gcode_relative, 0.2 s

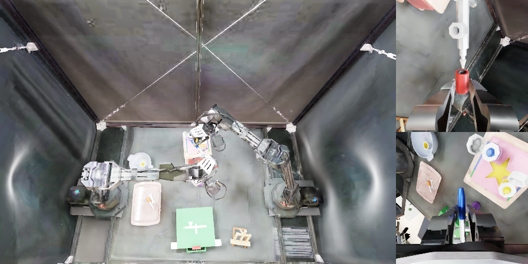R 213 3 244, -37 32 -87, 45 -76 -47, 13. L 100 -73 260, 35 -59 -73, 52 -52 67, 16. Camera -204 20 1248, 43 -2 -90, 0 -100 2

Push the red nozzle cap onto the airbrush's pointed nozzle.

T1 G91 G1 X-0.3 Y-0.3 Z0.4 A0.0 B0.0 C0.0 S0.0
T2 G91 G1 X8.4 Y5.8 Z-0.5 A0.0 B0.0 C0.0 S0.0
